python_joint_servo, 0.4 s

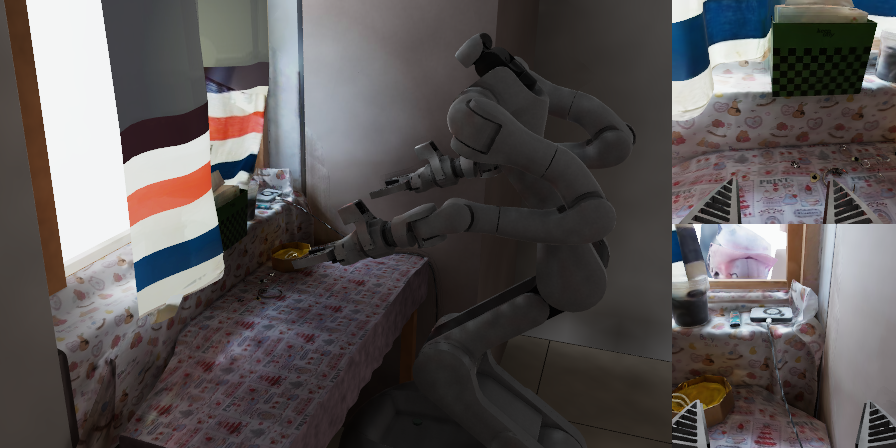R joints -128 4 9 -163 5 -16 5, 334 -275 217, 93 -4 -37, -4 -100 1, 119. L joints 117 -7 -9 -161 2 28 -19, 361 222 183, 90 -13 -42, -13 -99 1, 66. Camera -281 1666 847, 34 -87 -34, -93 -36 0
right.servo_j([-2.239, 0.077, 0.149, -2.843, 0.090, -0.280, 0.092])
right.gripper.move(0.119)
left.servo_j([2.044, -0.128, -0.153, -2.817, 0.036, 0.491, -0.334])
left.gripper.move(0.066)

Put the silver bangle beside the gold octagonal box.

left.servo_j([1.824, 0.039, -0.167, -2.763, 0.037, 0.720, -0.388])
left.gripper.move(0.034)
